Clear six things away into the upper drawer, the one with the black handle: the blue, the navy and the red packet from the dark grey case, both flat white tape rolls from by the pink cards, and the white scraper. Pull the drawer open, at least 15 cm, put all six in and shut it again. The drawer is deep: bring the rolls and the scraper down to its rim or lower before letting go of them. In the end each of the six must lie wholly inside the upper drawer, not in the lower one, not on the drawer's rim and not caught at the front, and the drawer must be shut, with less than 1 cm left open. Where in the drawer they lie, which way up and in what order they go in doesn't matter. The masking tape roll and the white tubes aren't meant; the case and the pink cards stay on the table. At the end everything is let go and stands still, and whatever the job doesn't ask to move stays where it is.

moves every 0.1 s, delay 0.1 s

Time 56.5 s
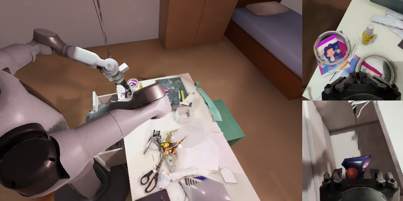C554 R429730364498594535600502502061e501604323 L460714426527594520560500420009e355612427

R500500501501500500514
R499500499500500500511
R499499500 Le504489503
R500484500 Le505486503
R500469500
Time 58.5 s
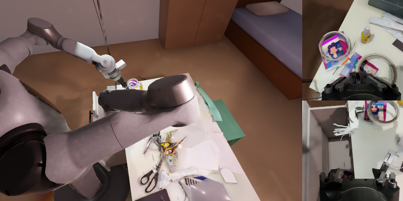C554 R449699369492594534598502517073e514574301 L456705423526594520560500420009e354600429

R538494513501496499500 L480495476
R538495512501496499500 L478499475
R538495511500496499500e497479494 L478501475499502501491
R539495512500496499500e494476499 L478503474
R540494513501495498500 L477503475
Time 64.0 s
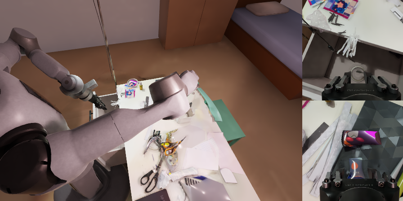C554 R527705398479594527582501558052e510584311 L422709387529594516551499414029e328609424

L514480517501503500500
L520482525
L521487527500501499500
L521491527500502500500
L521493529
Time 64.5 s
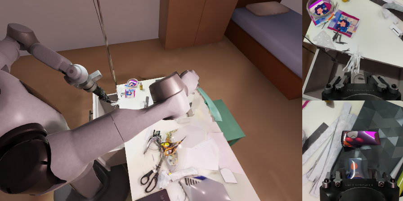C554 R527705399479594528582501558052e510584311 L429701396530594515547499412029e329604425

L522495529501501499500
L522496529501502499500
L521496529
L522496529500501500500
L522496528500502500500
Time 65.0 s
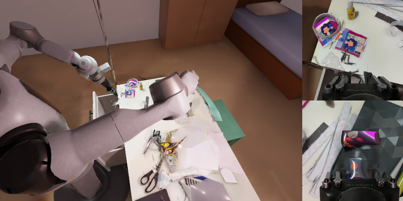C554 R527705399479594527582501558052e510584311 L440699409530594514544499410029e334602426

L522496529e517487505
L521496529501501500500e518484505
L519497530501502500500
L519498530
L520498529500500500500
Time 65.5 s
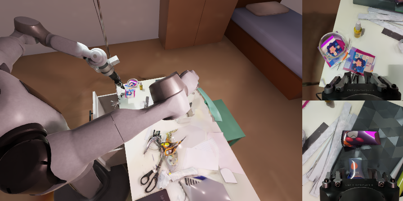C554 R527705399479594527582501558052e510584311 L451698423531594513540499408029e342597428

L512498518e519476503
L509501518501501501500e516481502
L511504516
L512503518
L507502511
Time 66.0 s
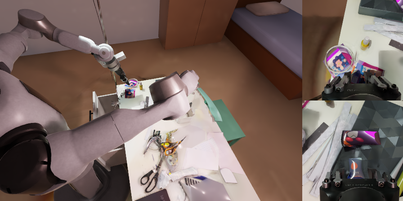C554 R527705399479594527582501558052e510584311 L458698432531594512538499408029e351590430

L504505507e513485500
L505507505500501500500e515482500
L504506507
L503506506
L504505504e512488499
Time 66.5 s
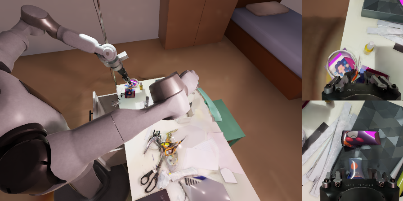C554 R527705399479594527582501558052e510584311 L461700435531594512538499407029e357586430

L503506502e515484498
L502504505
L502505504
L502504502e512488498
L501503500e510488498
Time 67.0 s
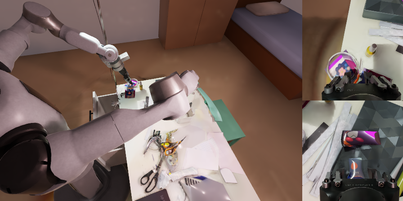C554 R527705399479594527582501558052e510584311 L462703436531594512538499408029e361582429

L500499503
hold
hold
hold
R500500500500500500460 L504507502
R500500500500500500460 L506514502
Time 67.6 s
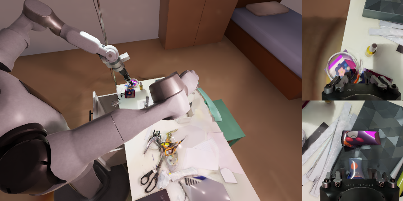C554 R527705399479594527582501558046e510584311 L463703436531594512538499407029e364580429

R500500500500500500460 L505517501
R500500500500500500466 L502511501e515494497
R500500500500500500466 L502509502e516490496
R500500500500500500466 L503507503
L502507502
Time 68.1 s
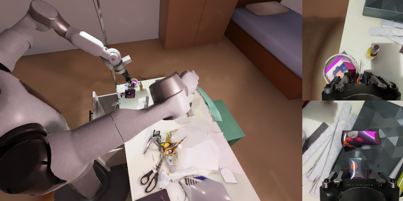C554 R527705399479594527582501558035e510584311 L465709437531594512538499407029e370580428

L501507500
L501508500e511496497
L502508500e513494496
L502505502
L501503502
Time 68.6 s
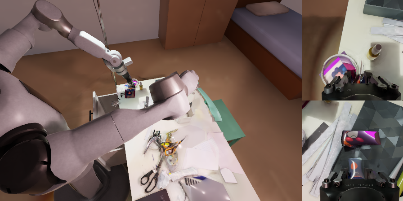C554 R527705399479594527582501558035e510584311 L466712437531594512538499407029e374579427

hold
L500502498e504497499
L500502498e504497499
hold
hold
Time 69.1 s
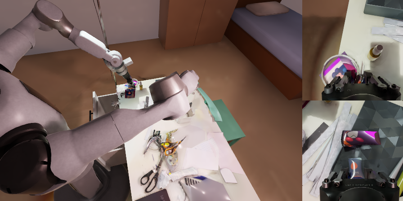C554 R527705399479594527582501558035e510584311 L466713438531594512538499407029e376579426

hold
R498486497 L500500500500501500470
R497471494 L500500500500501500470
R499470496 L500500501501500500482
R486481493500503500490 Le507493497
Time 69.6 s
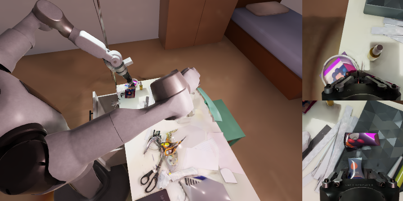C554 R527698397479594528582501557035e511579308 L466713438531594512538499407004e376578426

R473489488500506501490 Le508491497
R463493488500505501490
R462497488500504501490
R460500488500503502490e505492483
R463502488500503501490
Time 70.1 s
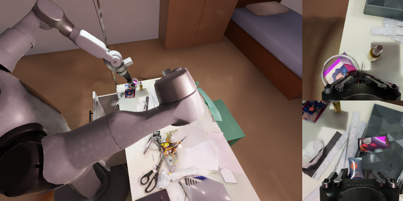C554 R515694392483594530587501549035e514570299 L466713438531594512537500407004e378577425

R463503489500504501490 Le508492496
R462503489500504501490 Le509491496
R463503488500504501490
R462502488500504501490e496487500
R463502488500504501490e494485505
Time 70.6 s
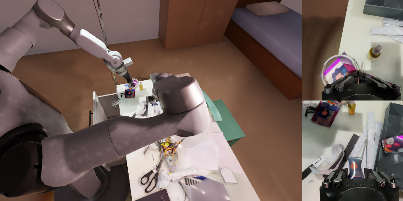C554 R498696387485594532592501540035e515569294 L466713438531594512537500407004e379575425

R465504487500504500490
R464505487500504500490
R462504486500504501490e495493507 Le507493497
R462503487500504501490e493490511 Le507493496
R466504486499504500490
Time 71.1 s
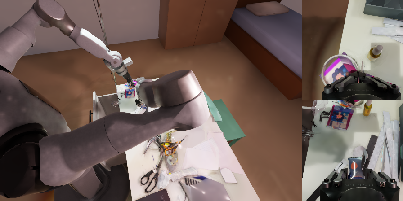C554 R481697382488593534595501531035e514565295 L466713438531594512537500407004e381574424

R464504487499504501490
R463504488500504501490
R462504487500504501490e495501513
R462504486499504501490e494502515
R464504486499504500490
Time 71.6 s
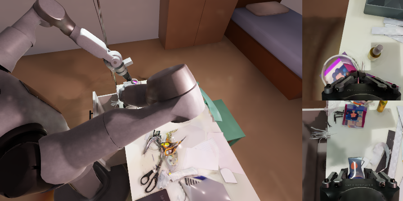C554 R467699377491593535598501522035e512565299 L466713438531594513538500407004e381573424

R464504487500504501490 Le506495497
R463504486500504501490 Le506495497
R463504487500504501490
R462504487499503501490
R464505486499504501490e498528514
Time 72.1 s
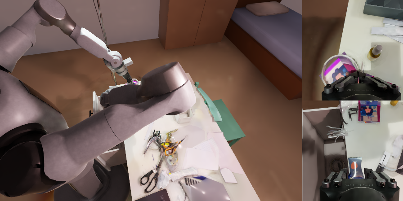C554 R450701371495593536599501513035e510570307 L466713438531594512537500407004e383572423

R465508487500504501490e499535513
R463512486500505502490
R468518488499504501490
R472523489499503501490
R482528493e491535514
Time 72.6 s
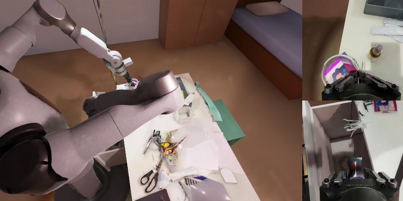C554 R433707366497593537600501503035e507586316 L466713438531594513537500407004e383572423

R488533494e492534509 Le505496497
R496532496 Le505496497
R499527498
R501522499
R500513499
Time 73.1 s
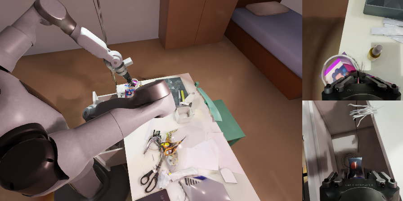C554 R429720364497593536600502502035e504598320 L466713438531594512537500407004e384571422

R500511499
R500511500
R500511499
R500509499
R499507499
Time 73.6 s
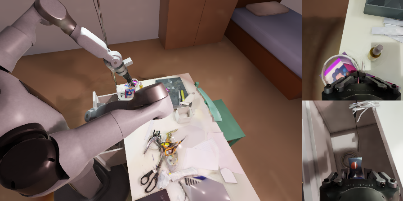C554 R429727364498593536600502502035e502602321 L466713438531594513537500407004e384571422

R500507499
R500507500e495501506
R500507500e495501506
R501505500
R501503500
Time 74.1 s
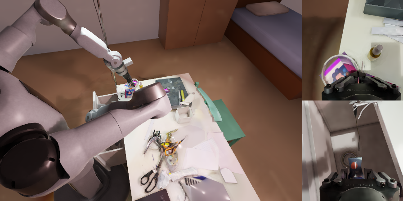C554 R429730364497593536600502502035e501604323 L466713438531594512537500407004e384571422

Le504497498
Le504497498
hold
hold
hold
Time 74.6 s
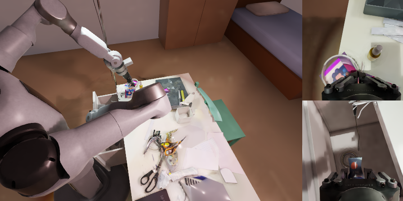C554 R429730364498593536600502502035e501604323 L466713438531594512537500407004e385570422

R499500499500500500521
R499499500500500500521
R500499500500500500517
R500499499500500500506
R500484500
R501469500
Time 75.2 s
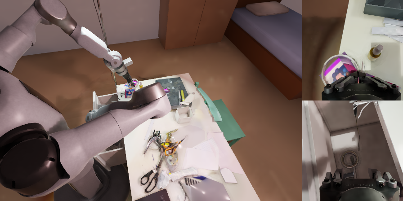C554 R429730364498593536600502502054e501603323 L466713438531594513537500407004e385570422

R499467502
R500462500 L496484495
R503454500 L492468491
R510457503501502500500 L488473482499500501497
R517465504501504499500e514480479 L484487473
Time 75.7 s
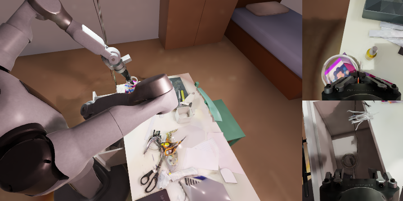C554 R430711364498593536600502501055e505591319 L465705436532594513538500407004e381564421

R523475506501507499500e514487478 L482496468498501503497
R525480508502510500500 L483497469
R529486509502511500500 L484500469e488500504
R530489510501510500500 L483502467499500502497e488503505
R531492512501509499500 L485502466
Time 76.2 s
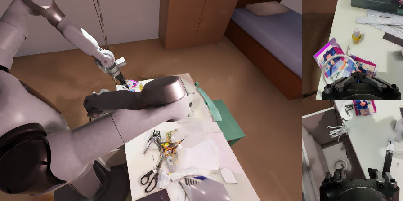C554 R441701367504593537599501489055e511584310 L457702424529595512538500407004e377560421

R531493515502509499500 L486502466498501502497
R531494515502510499500 L484501468
R532494516501510499500 L487500469499501501497
R532494516501510500500 L486501467e494506504
R532494518502510499500 L486500468499500502497e494508504
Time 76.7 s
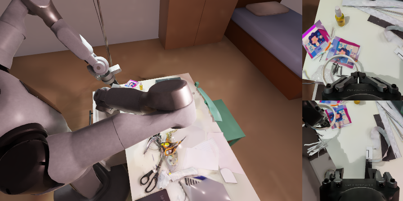C554 R458697374512592537596500471055e514581303 L449703407526596511538500407004e375560422

R531495518502510499500 L484502466
R531494518502510499500 L485502467498501501497
R532494519501510499500 L483502466498501502497
R531494520501510500500 L485501467
R531494522502510499500 L485502466499501502497e502512503
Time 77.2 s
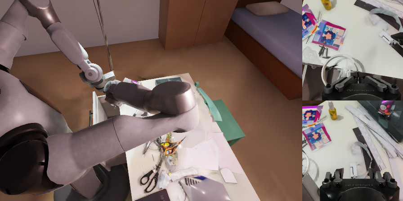C554 R473695382519591537589500455055e515580301 L441703392523597510538500408004e375562423

R531494521502510499500 L484503467499501503497e502515504
R530494521502510499500 L485504467
R530495521501510499500 L486506468498501501497
R529495522501510500500 L485512469498501502497
R529495523502510500500 L487516473499500502497
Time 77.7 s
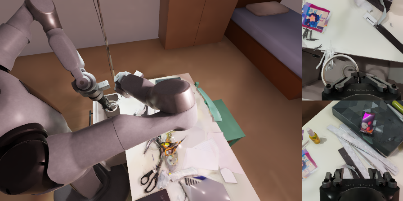C554 R488692393527590535580500440055e514581302 L434706377521598508538500407004e379568423

R530495523502510499500 L489523478e511531503
R529495522501510499500e498513507 L492527484e508535503
R529495523501509499500e498515507 L495531491
R528497523501508500500 L499532497
R517498514501505500500 L499520500
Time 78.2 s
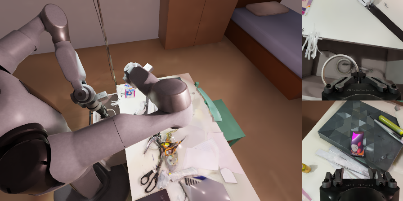C554 R503690404533589532569500428055e513585306 L430719368519598507538499407004e385581423

R516500511501505500500 L499517501
R516503512501506500500 L500519500
R517502513501507500500e497514507 L498521500e499520501
R510501509500504500500e498513504 L500513501e497515501
R507504506 L500510500
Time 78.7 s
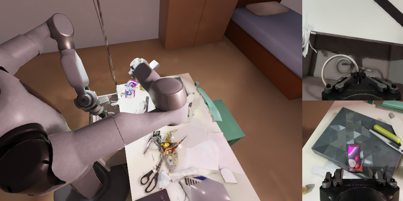C554 R511690410537588529562501421055e511588309 L430728368519598507538500407004e388590423

R507506505501501500500 L501510500
R507507504 L501511499
R505507503500502500500 L500509500
R504505503 L500508500
R504505502 L499507500
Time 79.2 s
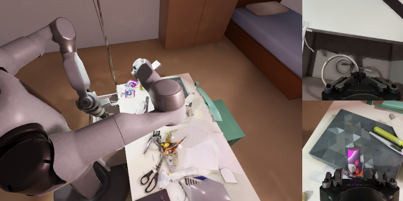C554 R514693412537588529560501420055e511591311 L430732368519598507538500407004e388593422

R504505502 L499507500
R504505502 L499507499
R503503502 L500506499
R502502501 L500503500
Le496504502
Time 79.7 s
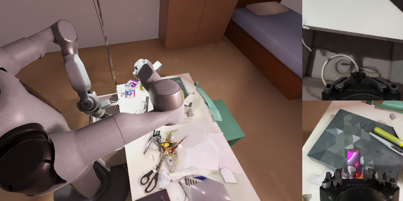C554 R516695413537588529560501420055e510592312 L430735368519598507538500407004e389595422

Le496503502
hold
hold
hold
R505510503498496503500 L500500499499500500527
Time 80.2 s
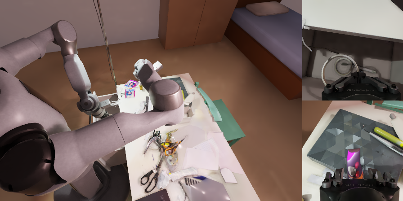C554 R516695413537588529560501420055e510593312 L430735369519598507538500407004e388596422

R509519506495492506500 L500500499500500500527
R514521505496496504500 L500500501500500500520
R511519506 L500499499500500500505
R505514504 L500485500
R504509501 L500470500
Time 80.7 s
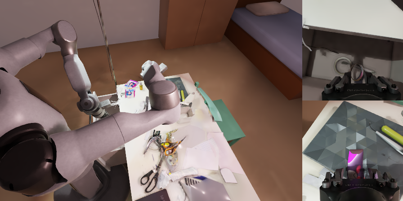C554 R519703416530591527565501424055e508596314 L430735368519598507538500407029e387595423

R503503501 L501466500
L500471498e485485506
L499477498e486490505
L500487498
L500489500
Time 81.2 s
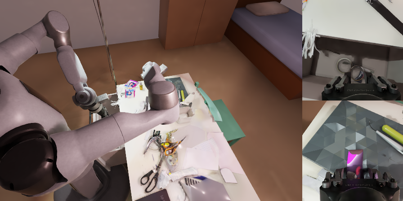C554 R520705417530591527565501424055e508597315 L430721368519598507538500407029e382588425

L499488501
L500488500
L499490499
L500492500
L500493500
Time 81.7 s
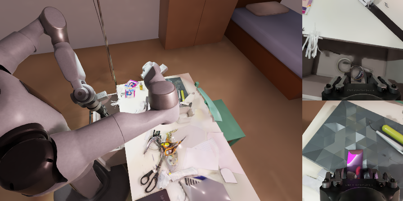C554 R520705417530591527565501424055e508597315 L430716368519598507538500407029e381584425

L500493501
L499493500
L499493501
L499496500e494500502
L500498500e495502502
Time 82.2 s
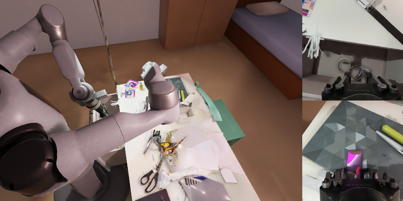C554 R520705417530591527565501424055e508597315 L430713368519598507538500407029e379582426

hold
hold
hold
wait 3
R500500500500500500460
R500500500500500500460
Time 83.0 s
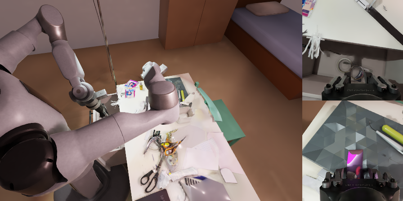C554 R520705417530591527565501424049e508597315 L430713368519598507538500407029e379583426

R500500500500500500460
R500500500500500500462
R500500500500500500462
R500500500500500500462
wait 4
R496486497 L490500502501501497500
R491472494 L479501503502502494500
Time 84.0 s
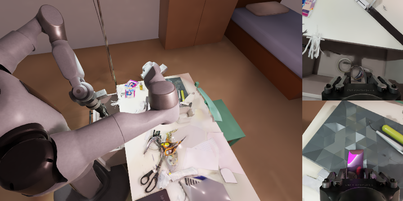C554 R520704416530592527565501424039e508597314 L430713369520598508538500407029e377583426

R491471496 L475502500501502496500
R483481492500495500490 L473501499501503495500
R475487485499490500490 L471501502502503492500
R469493482499489500490 L463502500502502492500e460510506
R468498482499490501490 L463502499502502492500e458511504
